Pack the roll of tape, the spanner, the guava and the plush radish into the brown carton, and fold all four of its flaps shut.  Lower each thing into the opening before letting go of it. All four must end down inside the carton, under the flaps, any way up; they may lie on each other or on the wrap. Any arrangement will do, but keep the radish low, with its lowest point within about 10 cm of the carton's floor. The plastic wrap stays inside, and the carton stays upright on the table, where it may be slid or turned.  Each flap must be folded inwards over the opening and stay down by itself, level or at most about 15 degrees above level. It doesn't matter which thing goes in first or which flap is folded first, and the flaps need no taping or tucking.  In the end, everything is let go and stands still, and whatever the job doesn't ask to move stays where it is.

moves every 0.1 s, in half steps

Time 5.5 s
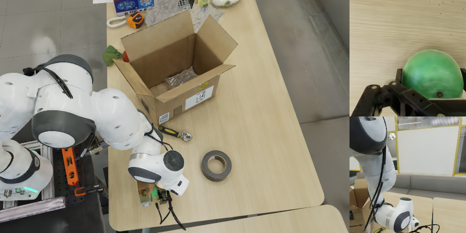C562 R485795318480598495477500597075e442630331

hold
hold
hold
hold
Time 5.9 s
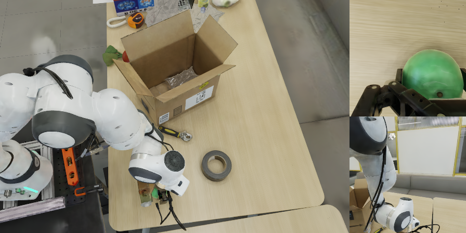C562 R485795318479598495477500597075e442630331

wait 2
R498476501
R498452501
R505410509501498497490
R513366516
R523324533502496495490
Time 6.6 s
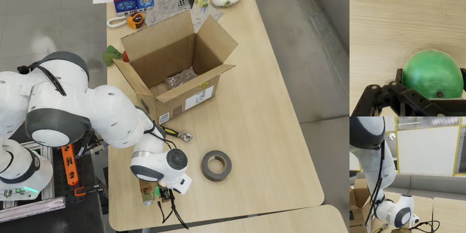C562 R488788320480598497477498597075e438626331

R525298546499494494490
R524288560499494494490
R519292569496494493490
R518304579496496493490
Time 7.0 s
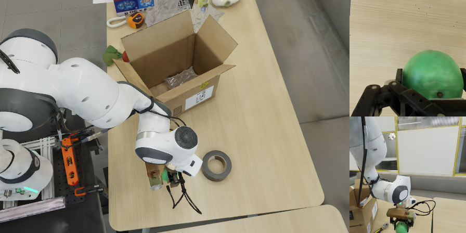C562 R496761330483598499473496596075e426611333

R520316583496496493490
R523328588496496493490
R530336593493498492490
R535344602493498492490
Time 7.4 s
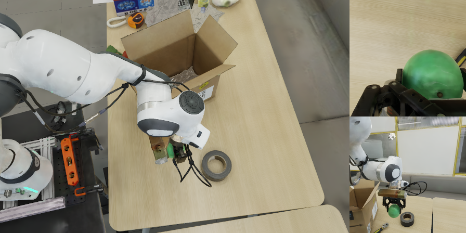C562 R501737345486599500470495595075e414602334

R539350609493498492490
R539360618495496491490
R541366621494496489490
R541376626494496489490
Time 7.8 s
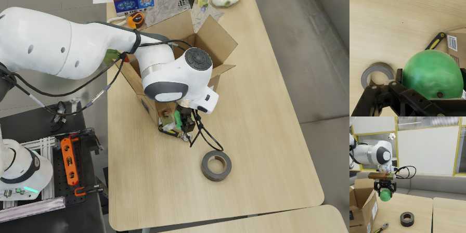C562 R507717365489599502466495594075e409600337

R542384632493498490490
R542396639492498489490
R545406646492498489490
R548426654492498489490
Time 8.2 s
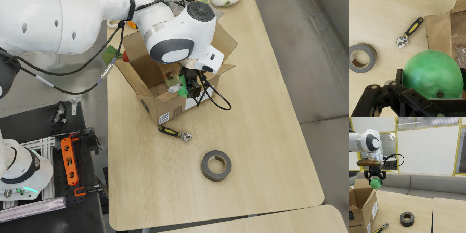C562 R512702388494600503462495592075e409601341

R550440659493498488490
R551462664492498486490
R551476668492496486490
R548500672492496486490
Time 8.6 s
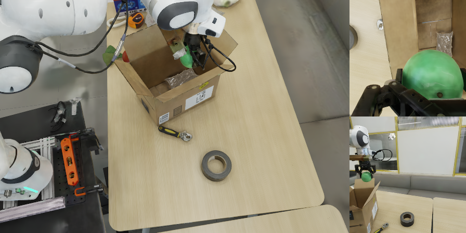C562 R516695414498600504458495591075e415608350

R548518676491496484490
R547548666493496483490
R547572657492496481490
R542588623493498483490
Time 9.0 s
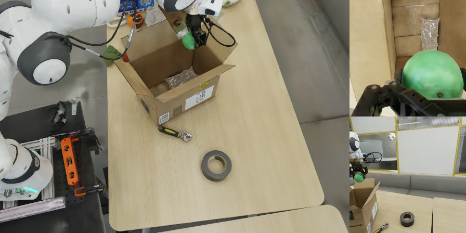C562 R518703438502600504453497588075e422620362

R540594594494498481490
R539576559497500481490
R533556532498502483490
R526522515497504486490
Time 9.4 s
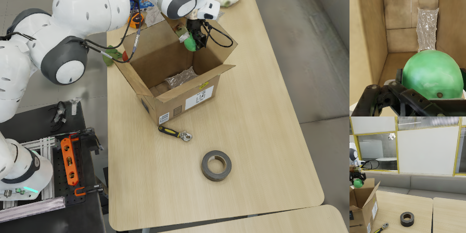C562 R521718448505600504451499587075e426630369

R520498507496504489490
R516482505496504489490
R516480505496504489490
R513482502496504489490
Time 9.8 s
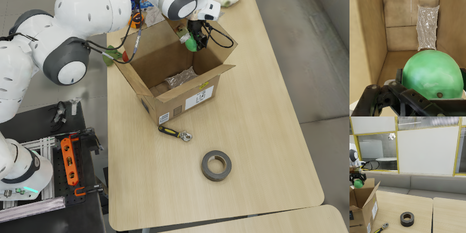C562 R522718448506600504451499587075e426632369

R512486500494504489490
R508488502495504491490
R504492503496502493490
R501494502
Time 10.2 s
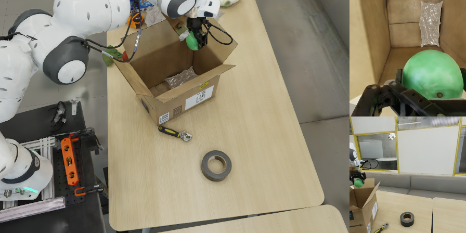C562 R523717449510600502452503588075e426632370

hold
R502498495
R502500495
R500500496
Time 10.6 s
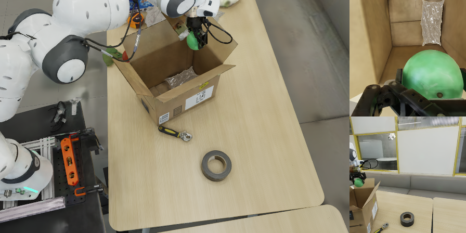C562 R524717449511599502452504588075e426632370

hold
R496500500
R496500500
R496500500
R496500500
R496500500
R496500500
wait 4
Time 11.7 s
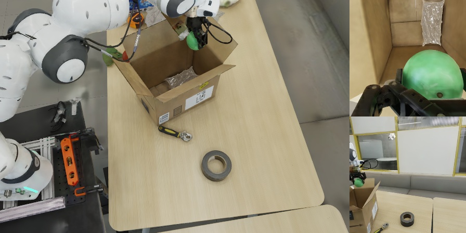C562 R523717448511599501452504588075e425631370

hold
hold
hold
hold
R502522495
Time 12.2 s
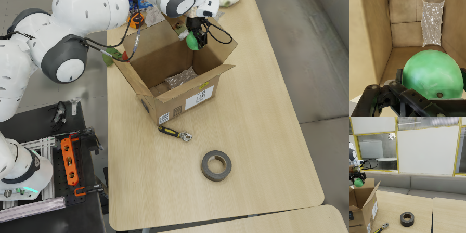C562 R523717448511599501452504588075e425631370

R502544487499500503490
R505584479497500504490
R508614473496502505490
R513650477
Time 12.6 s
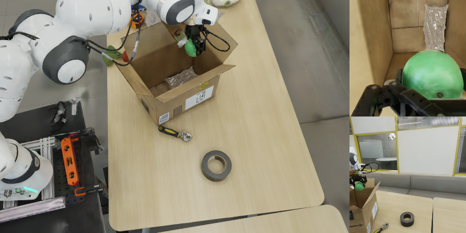C562 R522727446509600500453504588075e426633370

R516674484
R516690491
R517694498
R517692502
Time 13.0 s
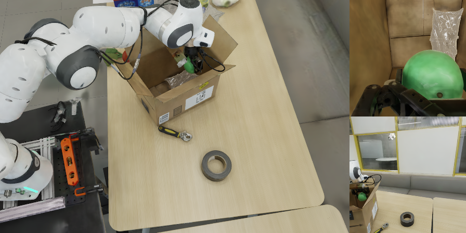C562 R521753443507600499453504588075e430643372

R521686505
R524668507
R528652510
R530622513
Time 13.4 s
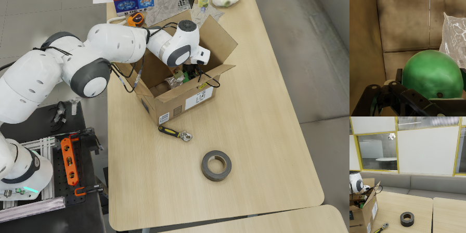C562 R520777442507600498452505588075e433657375

R530598513
R530572513
R529558512
R526538511
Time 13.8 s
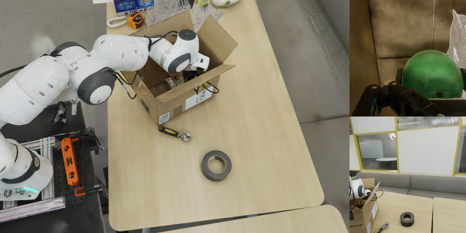C562 R521788443507600499452505588075e434668376

R523526508
R522516506501502497514
R518512504499502498509
R517512502499502498509
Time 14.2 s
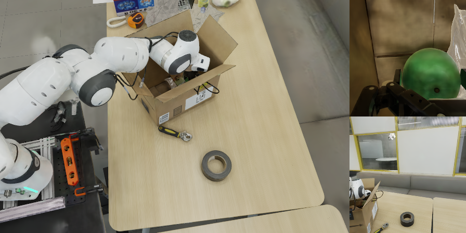C562 R522789444508600499452504588082e434671376

R514512501
R513512502
R515502506
R515490510
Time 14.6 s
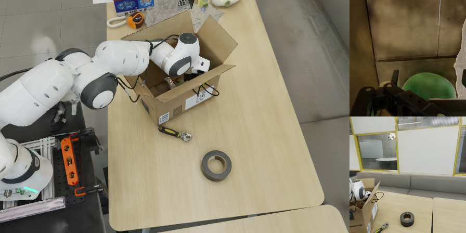C562 R523792443508600498452505588084e434674376

R513484511
R507482508
R502488504
R497496499
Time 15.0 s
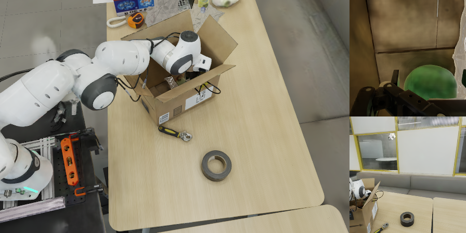C562 R525790444509600499453505588084e434675376

R495500498
R494500497
R495500498
R495500498
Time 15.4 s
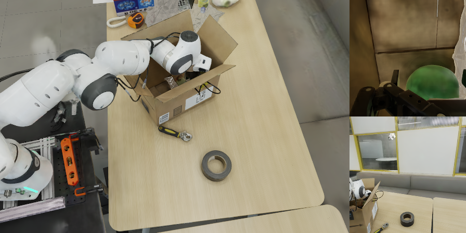C562 R524790444509600499453505588084e434675376

R495500498
R495500498
R496500497
R496498497
hold
R498496501
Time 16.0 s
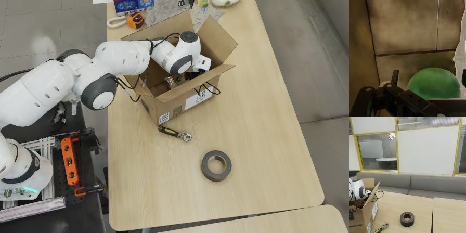C562 R524791444508600498453505588084e434675376

R498496501
R501496502
hold
hold
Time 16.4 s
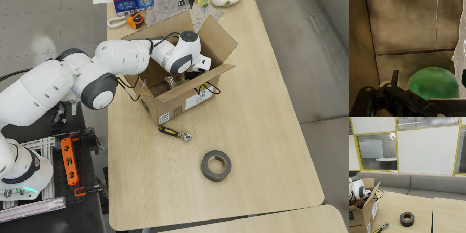C562 R524790444508600499453505588084e434674376

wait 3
R500478500
R500456500
R500418500
R500388500
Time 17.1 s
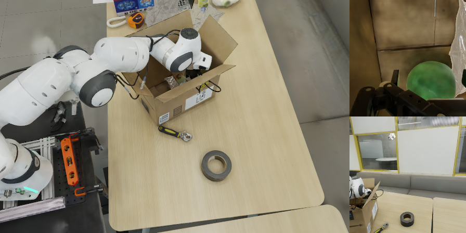C562 R525784444509600499453505588084e434669376

R496354497
R492332493
R484318488497500504489
R481310485496500505489
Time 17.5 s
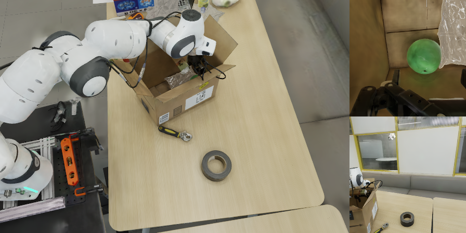C562 R527761446511599501454504588078e433653374

R479314475502512512490
R479318466510526518500
R486330441514536522500
R493338417518542524500
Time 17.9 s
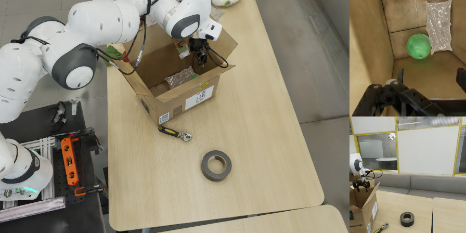C562 R526733442504600505465497594072e429636369

R501354388519546526500
R501368372520546528500
R500392354519548531500
R497410344517548532500
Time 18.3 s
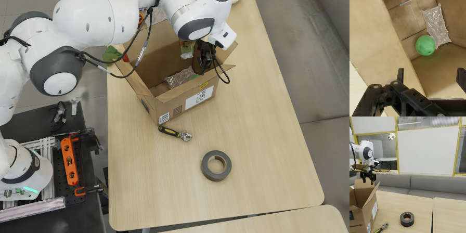C562 R528713423494599515490484598072e428623356

R495444336516548534500
R495470332515548535500
R491512334513548536500
R491544337513548536500
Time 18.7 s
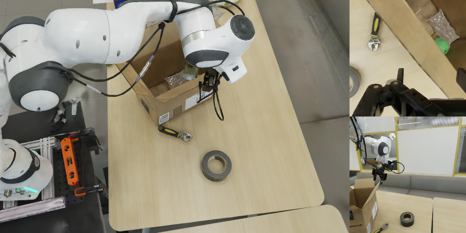C562 R529709396482595526519478596072e428617344

R483582356510544535500
R478608373509542534500
R475632400507538533500
R476650422506534531500
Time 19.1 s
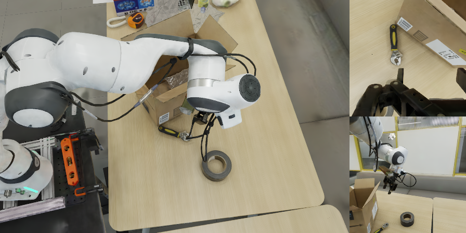C562 R524724375472589535543479588072e432618336

R476666447504530528500
R480678463503528526500
R479684482504526523500
R477686496503524521500
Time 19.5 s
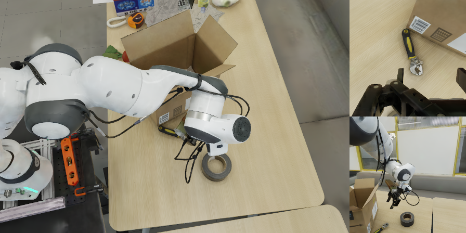C562 R517749367465584541558485580072e439627334

R477682512501522518500
R475676525502520517500
R478652539502514512500
R482630546503512510500
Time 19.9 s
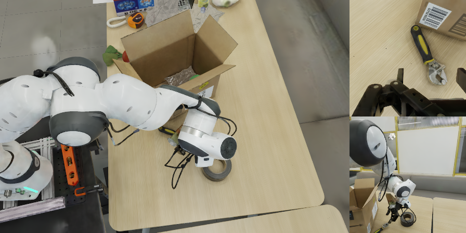C562 R509774369461581545566491574072e445639335

R494594544503508505500
R505566543
R517538532
R525520525
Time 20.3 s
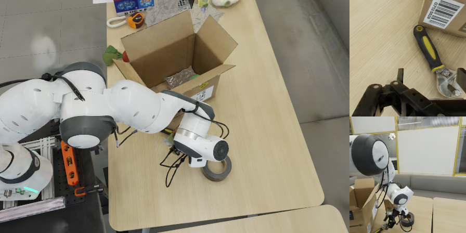C562 R505783372460579546568493573072e447644336

R528512519
R529510516
R527510517
R525512516
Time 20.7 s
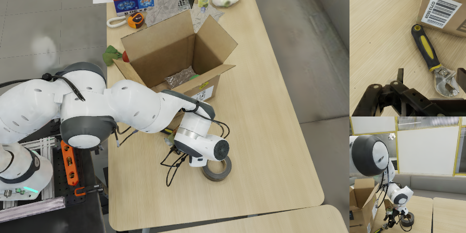C562 R506783373460579546568492573072e448645337

R522512515
R516510509
R513506502
R508502498
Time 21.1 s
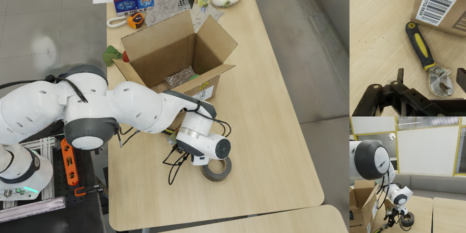C562 R508785375461579547568491572072e448648337

R503498496
R500496496
R496494497
R495496498
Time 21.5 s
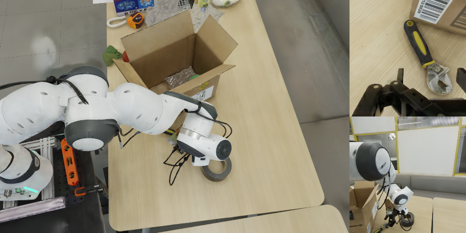C562 R509785375462579547569491572072e449648336

R495496498
R495496498
R495496498
R494496497
R494496497
R495496498
R495496498
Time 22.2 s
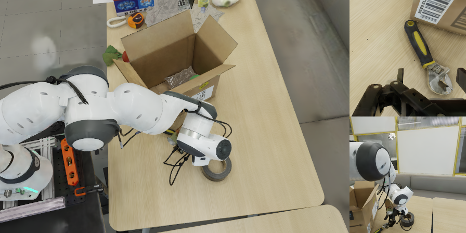C562 R509785375461579547568491572072e449648336

R495496498
R496496500
R496496500
R496496500
R496496500
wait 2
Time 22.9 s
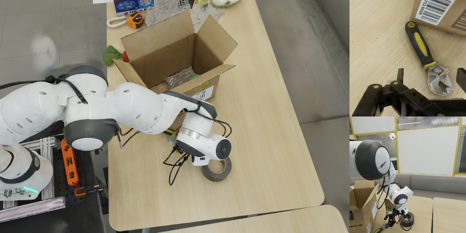C562 R509784374461579547568491572072e448648336

hold
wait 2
R497512511500498500500
R494524519500496500500
R489536526
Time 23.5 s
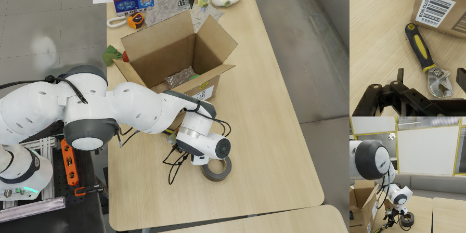C562 R508784376460579547568491573072e448648337

R488548529
R488556527499496498500
R491560525
R495560523
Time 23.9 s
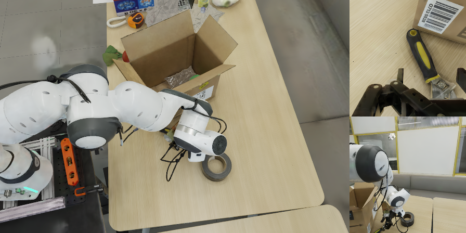C562 R504789380458578546567492574072e449650338

R498560522
R502554520
R505550518
R509544516499502494500
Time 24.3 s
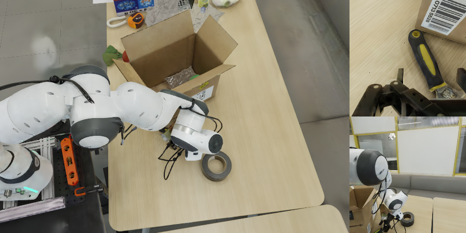C562 R501794382458579545566493575072e449652340

R510538515499502494500
R513532511502502495500
R516526509
R517524507502502495460
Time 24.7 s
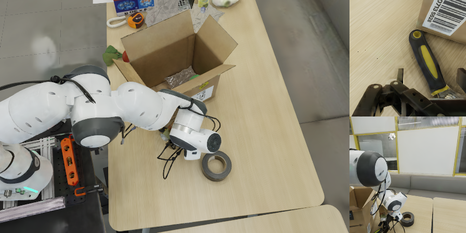C562 R500796383458579544566493575071e449653340

R519522506502504495460
R519522506502504495460
R519522506502502495460
R517520507503502496460
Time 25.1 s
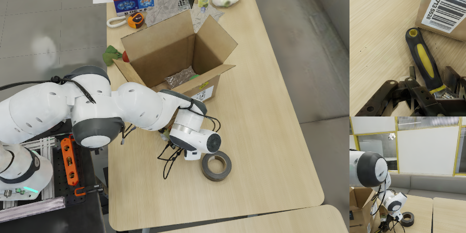C562 R501797383459579545566493575039e449654340

R513516507503502496460
R509512504501500497466
R503512501501500497472
R500512500501500497473
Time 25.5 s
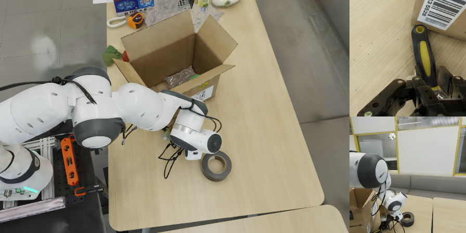C562 R502797384460579546567492574028e450655340

R500512500501500497473
R500512500
R499512498
R499512498
R499512498
R499512498
R499512498
R499512498
R499512498
R499512498
R499512498
R499512498
R499512498
R509494488499498498490
R517474477
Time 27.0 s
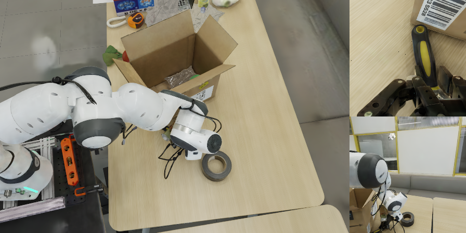C562 R503797384460579546567491574027e450655340

R533438459498492496490
R543402445497488495490
R545356432496482493490
R544322426496478493490
